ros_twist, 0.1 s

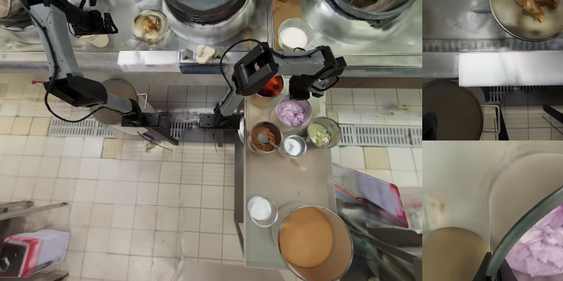R 92 -538 127, -3 1 -100, -100 -1 3, 5. L 272 256 317, 45 0 -89, 2 -100 2, 98. Camera -263 -228 870, 19 7 -98, 4 -100 -6

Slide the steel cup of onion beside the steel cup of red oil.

right_twist: {linear: {x: -0.003, y: 0.005, z: 0.001}, angular: {x: 0.00, y: 0.00, z: 0.00}}
right_gripper: {position: 0.000}
left_twist: {linear: {x: 0.000, y: 0.000, z: 0.000}, angular: {x: 0.00, y: 0.00, z: 0.00}}
left_gripper: {position: 0.098}
